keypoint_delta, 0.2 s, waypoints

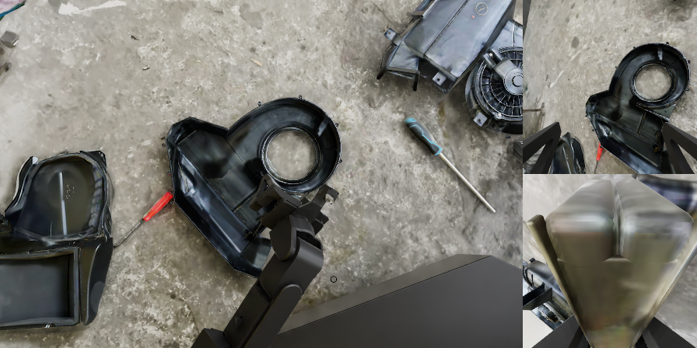R 833 1373 183, -30 81 50, 1 53 -85, 31. L 47 1130 98, -11 68 72, 74 54 -39, 99. Camera 1465, 0 99 12, 100 0 0

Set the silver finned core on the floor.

R500511483504519471504486523 L500500500503502498497497502
